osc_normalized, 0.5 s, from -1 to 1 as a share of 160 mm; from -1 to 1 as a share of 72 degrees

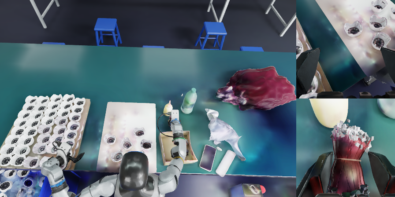R 448 -228 60, 65 -7 -76, -2 -100 7, 48. L 169 334 232, 70 -43 -57, -51 -86 2, 82. Camera -148 -29 1180, 57 -1 -82, 1 -100 2

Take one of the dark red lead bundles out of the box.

[-0.007, 0.000, -0.114, 0.002, 0.015, -0.001, 0.85, 0.000, 0.000, 0.000, 0.000, 0.000, 0.000, -1.00]
